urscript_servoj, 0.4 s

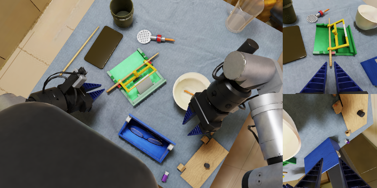R joints -62 -39 61 -66 -95 100 -9, 265 -167 116, -55 7 -83, -59 -74 33, 38. L joints 40 21 -16 -129 -147 -29 -70, 233 144 79, 70 -37 -61, -35 -92 17, 18. Camera 167 -56 904, 14 9 -99, 52 -85 0
servoj([-1.0899, -0.6878, 1.0565, -1.1473, -1.6494, 1.7410, -0.1518]) # right
rq_move(161) # right
servoj([0.6986, 0.3585, -0.2765, -2.2498, -2.5699, -0.5014, -1.2202]) # left
rq_move(209) # left

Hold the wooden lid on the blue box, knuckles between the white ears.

servoj([-1.0648, -0.7640, 1.1636, -1.1021, -1.7184, 1.6745, -0.4502]) # right
rq_move(160) # right
rq_move(205) # left
